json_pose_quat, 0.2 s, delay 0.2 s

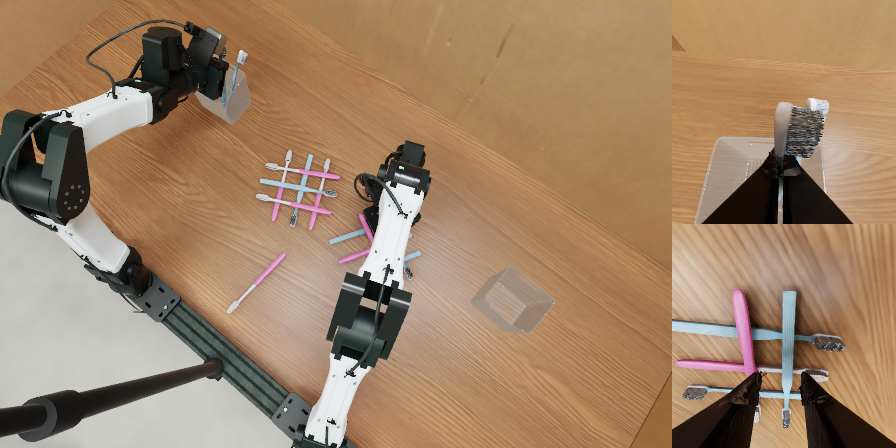R 425 -102 49, -6 -6 -100, 89 -46 -2, 30. L 474 397 135, 80 8 -60, 9 -100 0, 5. Camera 170 -147 946, 21 15 -97, 62 -79 1
{"right": {"position": [0.425, -0.102, 0.049], "rotation": [0.011, 0.854, 0.519, -0.040], "gripper": 0.030}, "left": {"position": [0.474, 0.397, 0.135], "rotation": [0.022, -0.892, -0.041, -0.449], "gripper": 0.005}}

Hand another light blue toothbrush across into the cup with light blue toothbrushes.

{"right": {"position": [0.422, -0.103, 0.045], "rotation": [0.020, 0.855, 0.516, -0.050]}, "left": {"position": [0.474, 0.395, 0.135], "rotation": [0.015, -0.892, -0.037, -0.451], "gripper": 0.000}}
